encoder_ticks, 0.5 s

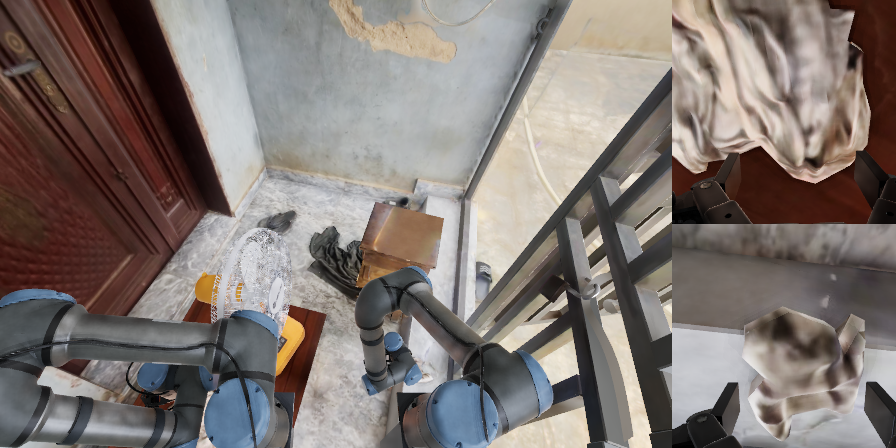R joints -68 -209 -85 13 73 -60, 328 -304 -412, -5 -34 -94, 99 -13 0, 82. L joints 2 -162 -142 31 89 -17, 129 483 -47, 2 -6 -100, 95 31 0, 78. Camera -103 27 1153, 63 0 -77, 0 -100 0
1280,-327,1084,2199,2878,1370,82,2071,200,436,2398,3065,1854,78

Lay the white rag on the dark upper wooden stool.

1270,-360,1135,2185,2871,1350,87,2070,143,463,2436,3070,1863,56
